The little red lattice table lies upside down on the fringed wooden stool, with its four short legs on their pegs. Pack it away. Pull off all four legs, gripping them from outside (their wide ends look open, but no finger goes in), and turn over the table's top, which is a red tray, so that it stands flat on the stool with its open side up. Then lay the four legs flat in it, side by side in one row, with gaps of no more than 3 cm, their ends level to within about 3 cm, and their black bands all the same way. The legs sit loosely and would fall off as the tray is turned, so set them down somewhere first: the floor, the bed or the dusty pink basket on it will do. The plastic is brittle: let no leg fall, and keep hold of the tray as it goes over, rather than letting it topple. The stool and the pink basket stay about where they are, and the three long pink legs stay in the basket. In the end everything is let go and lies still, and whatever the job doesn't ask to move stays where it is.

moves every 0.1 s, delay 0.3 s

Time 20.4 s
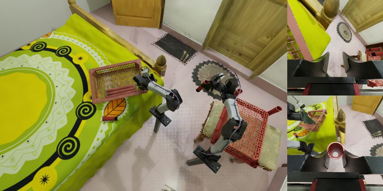C561 R620736410430516569571518568039 L526756431549537579582449473048

L555475503523523498500
L554476499523522498500
L555476495523523498500
L557477491523523499500
L563477484525525498500
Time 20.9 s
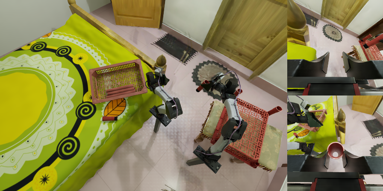C561 R620736410430516569571518568039 L553753433574516565564457437048

L567478479526526498500
L570481472527527496515
L569481469528526495515
L561482467526522494510
L553481467525518493500
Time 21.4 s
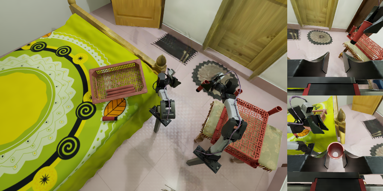C561 R620736410430516569571518568039 L580751425594502533533471410051

L537483476519510493500
L527486484514505495500
L513490496510499496500
L505492504508496497500
L501492507507495497500
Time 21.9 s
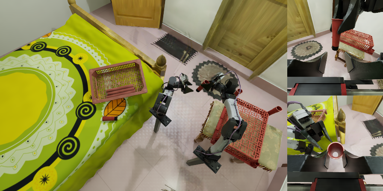C561 R620736410430516569571518568039 L604748407600493497496491401063

L501492506506496497500
L501493505506496497500
L500493504506497497500
L500494503505497498500
L500496502503498499500
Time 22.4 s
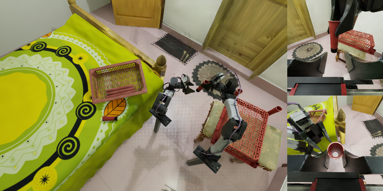C561 R620736410430516569571518568039 L606748406600491497496494400063

L500497501
hold
hold
hold
hold
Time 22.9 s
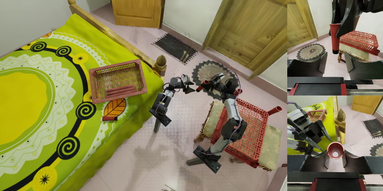C561 R620736410430516569571518568039 L606746407599489499499499400063

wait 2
L512503501
L524506502499501499500
L533507503
L536504509500498498500
L532493510504496496500
L529490511506495495500
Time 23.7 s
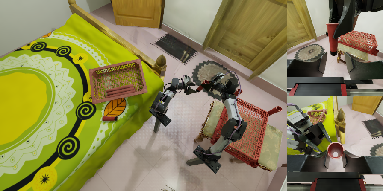C561 R620736410430516569571518568039 L610749405599491497496496400063

L518489511506495495500
L510488511505496495500
L505487510505497495500
L504488508505498496500
L503489507504499496500
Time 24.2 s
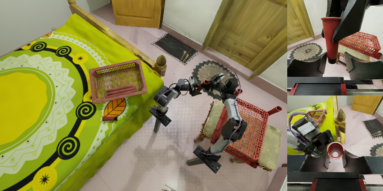C561 R620736410430516569571518568039 L621752404600491497497494400063

L503489506504500497500
L503491505503500497500
L501494502
hold
hold
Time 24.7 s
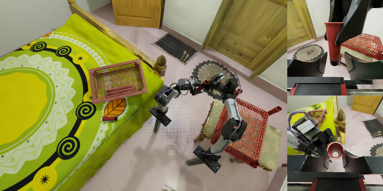C561 R620736410430516569571518568039 L622750406599489499499497400063

hold
L500502499
L500502499
L500502499
L500502499
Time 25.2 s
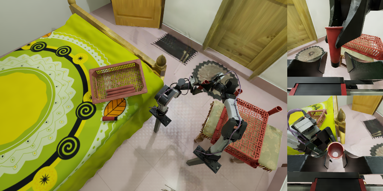C561 R620736410430516569571518568039 L622749407599487499499499400063

L500502499
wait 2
L500501499499500501460
L500501499499500501460
L500501500499500501460
L500501500500500501467
L500501499500500501467
L500501499499501501467
R501500500500500499518
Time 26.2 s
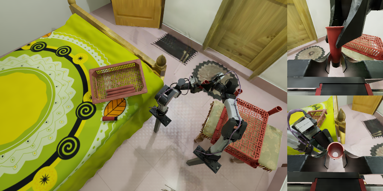C561 R620736410429516569571519568039 L622749407599487499499499400035

R501500500500500499518
R500499500501500500516
L500498499
L500496499
L500495499
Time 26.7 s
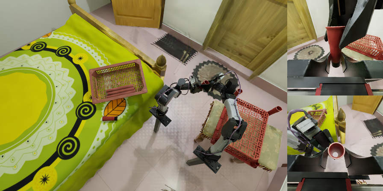C561 R620737410430516569571519568055 L622750407599489499499497400035

L500495499
R513496490 L483497501502498498490
R525494480 L467500501502496499490
R547491476501507499500 L446502515499487501490
R567483475502515497500 L436506525494481504490
R579480479502522496500 L431508534488475507490
R580483485501525495500 L430516538482473508490
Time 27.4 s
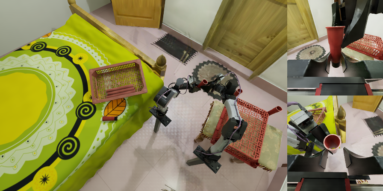C561 R623740408430518569572521566055 L616748409599487503503500400035

R580490488499528495500 L428523535477472509490
R582496487497530496500 L426525533475471508490
R584497482496531496500 L424519526476470507490
R585495478496532496500 L422517520477470506490
R584493473497532496500 L420520512476469504490
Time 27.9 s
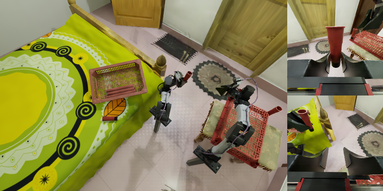C561 R656739403455520587589518542055 L587744426591492542542495409035

R583492469497532496500 L419523506476469503490
R581492464497533496500 L420525498476469501490
R580491460497533496500 L421524492477469500490
R577491455497533496500 L421526485477469499490
R576490452498533496500 L421527481477468498490
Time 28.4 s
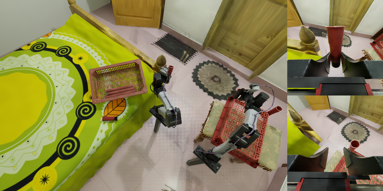C561 R690743394493527596599515503055 L551744436560510579580483442035

R574489447498534496500 L420530475477467496490
R572488444498534496500 L422531470477466495490
R570490442498534495500 L423530464478466495490
R569492441499534494500 L425530461478466495490
R570505449499534494500 L426528456479467494490
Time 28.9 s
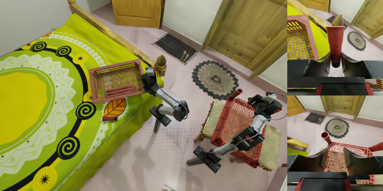C561 R719746377532533589592511462055 L517747432518530594596475489035

R571518458499534493500 L427529454479467493490
R565531478499531494500 L427530451480468492490
R557543492499529495500 L429530450480469491490
R544533499500522495516 L430530448481471491490
R535513503503515493516 L431529446482471490490
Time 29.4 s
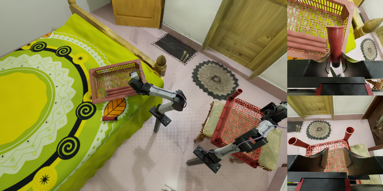C561 R744751358565535567570504429055 L484754419478551583588472540035

R524488506505509491510 L433530443483472490490
R520473506506506490500 L435530442484473489490
R516469505506504491500 L440530437485473487490
R514472505506503492500 L444530434485473486490
R511476505505502494500 L451530428486473485490
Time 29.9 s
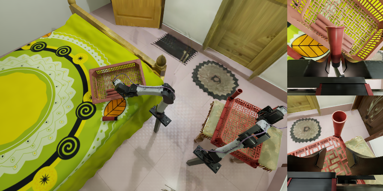C561 R754772355576542550555500417071 L457761403458567561567477571035

R510478505505502494500 L458531425487474484490
R509481504504502495500 L466533421488475483490
R506490502503501497500 L472533419488475483490
R502497501 L479536419489476482490
L484537419490477481490
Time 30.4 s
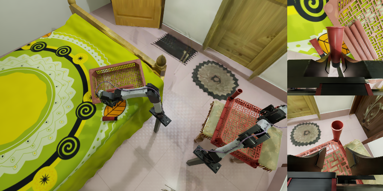C561 R757766356579535550553500415071 L427768376449580531535486593035

R500503500 L490548433492480481490
R500503500 L494558447493483481490
R500502500 L500567470495489482490
L499568484497493485490
L502560491498495489490
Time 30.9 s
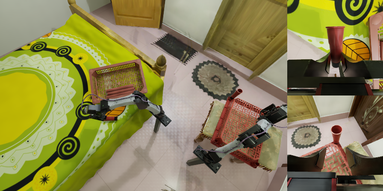C561 R758763357581532550552501415071 L411774348451587509509495599035

L500550492498496493490
L499540493498497497490
L502539495498497497490
L506542496499497495490
L507541496499497494490
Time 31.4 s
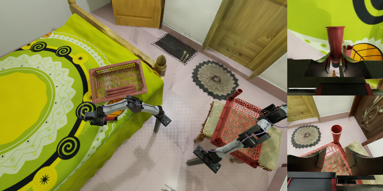C561 R758764357581532550552501415071 L408792341461592502501498600035

L507535496499497494490
L509533497499497494490
L510530497499498493490
L511529497499498493490
L510527497499498493490
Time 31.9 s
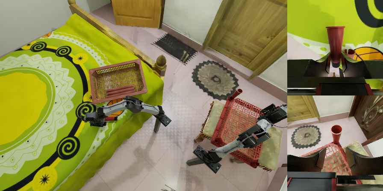C561 R758764357581532550552501415071 L407797341459591502500498600035

L510527497499498493490
L510525498499498493490
L508518499500498495490
L504507499
L504504499
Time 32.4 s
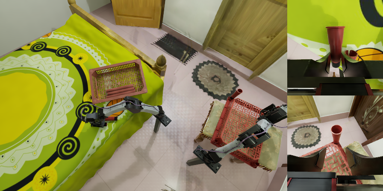C561 R758764357581532550552501415071 L408801341462592501499499600035

L504503500
L504503499
L504503499
L504503500
L504503500
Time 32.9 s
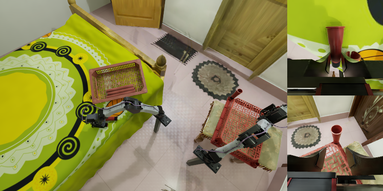C561 R758764357581532550552501415071 L408803340463593500498499600035

L504502500
L504502500
L504502500
L503502500
L502501500
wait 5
L502501500500500499514
L502501500500500499514
L502501500500500499513
L501501505
L500501505
L500501505
L500501505
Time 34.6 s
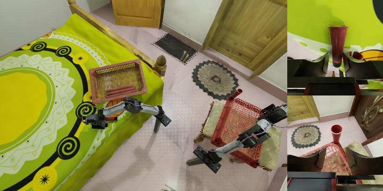C561 R758764357581533550552501415071 L409804339463593498497501600048

L501487504
L501472503
L507453504502503500500
L505433504502505505500
L509425523506510509500
L513415543510515512500
L515418563512519515500
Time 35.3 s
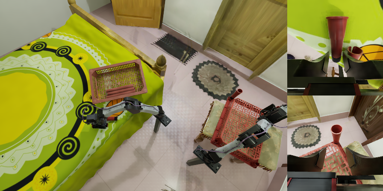C561 R758764357581533550552501415071 L414802340472596500497499600048

L518431578514521515500
L524447585516523514500
L527455583517522513500
L529454576517521515500
L529449572517520518500
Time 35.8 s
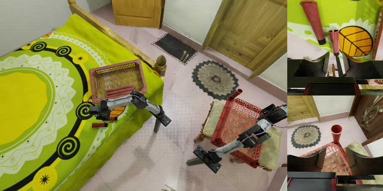C561 R758764357581533550552501415071 L425785358473595516511487598048

L533447568518520519500
L534447567519520520500
L539449563520520519500
L544450560521520519500
L548451557521520518500
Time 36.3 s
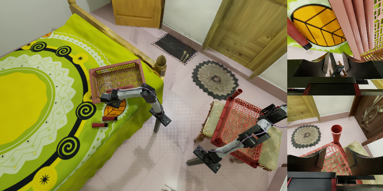C561 R758764357581533550552501415071 L445779383482591536530470590048

L551451557522520518500
L553453556523520517500
L556455555523519516500
L558457554524518514500
L560457553525518513500
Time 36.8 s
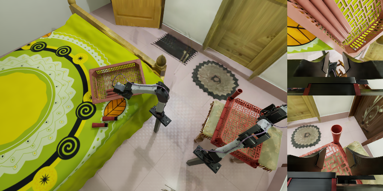C561 R758764357581533550552501415071 L473768405490581558554455572048

L561458551526517513500
L563459549526517512500
L565459546527516511500
L565458544527515510500
L566460540528514509500
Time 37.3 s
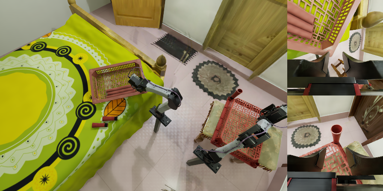C561 R758764357581533550552501415071 L503762421504569572571447547048

L565461538528513509500
L564463536529511508500
L562462537530509507500
L562462539532508506500
L563460541534507504500
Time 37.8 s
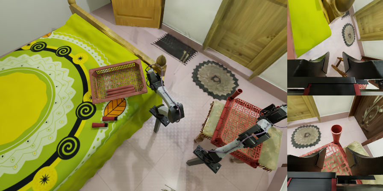C561 R758764357581533550552501415071 L538760431525557578581443515048

L564460544535507502525
L566459547536507499525
L569459546536508496515
L572456543538509494500
L576449536539510491500
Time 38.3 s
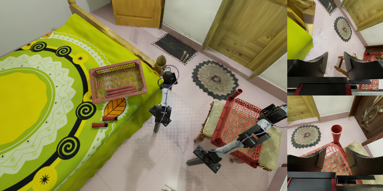C561 R758764357581533550552501415071 L570764437543548577584449485065

L580444532540512489500
L583443523539513488500
L585440519539514487500
L588432513539514485500
L590427509539515484500
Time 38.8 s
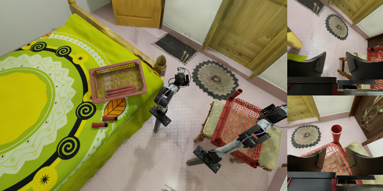C561 R758764357581533550552501415071 L597774442556541572581455463073

L589428500538515483500
L587433494535516483500
L584437486533516483500
L583438481532516483500
L581439473531516483500
